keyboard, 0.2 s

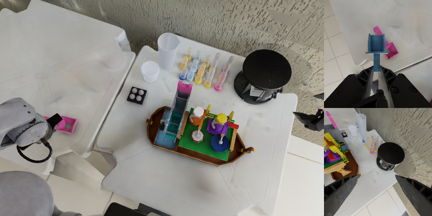R 431 609 269, -25 79 57, 81 -16 57, 82. L -385 741 210, -23 96 14, 69 6 72, 14. Camera 897, 0 92 39, 100 0 0

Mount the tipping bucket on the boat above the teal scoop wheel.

L> d21 r10 w14 e3 l1 x14
